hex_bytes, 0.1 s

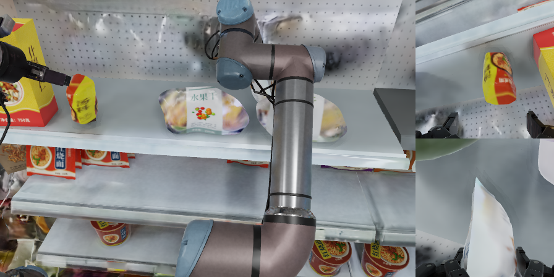R 150 464 926, 31 78 54, -94 32 7, 67. L -363 376 757, 30 59 75, -90 -7 42, 87. Camera 877, 0 59 80, 100 0 0

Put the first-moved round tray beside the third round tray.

800800800800800800B1C800800800800800800000
